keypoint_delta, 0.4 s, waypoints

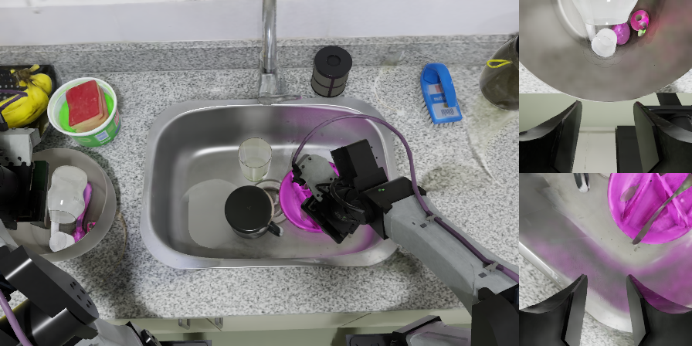R 143 813 260, -33 91 26, 63 1 78, 41. L -395 701 223, 0 99 13, 100 0 2, 55. Camera 1024, 0 91 41, 100 0 0

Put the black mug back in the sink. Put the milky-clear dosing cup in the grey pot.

R499493506494498496498498504 L500500500496500500505500500
